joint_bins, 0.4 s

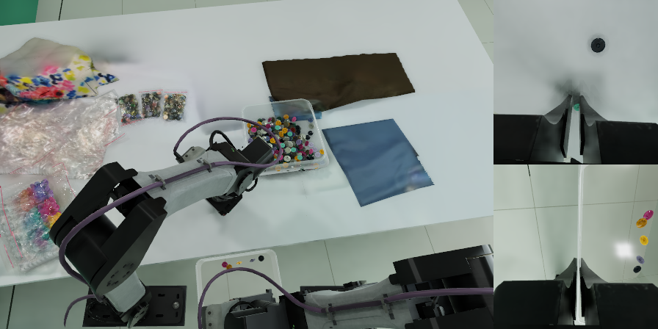R joints 99 77 16 -2 11 -1, -2 -16 252, 12 47 -87, 98 10 18, 2. L joints -44 102 59 -51 -20 -93, 224 53 302, 20 29 -93, 76 -65 -4, 9. Camera -22 6 1080, 41 -1 -91, 0 -100 2

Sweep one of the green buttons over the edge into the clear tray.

129 128 128 128 128 129 0 93 129 130 126 129 122 30
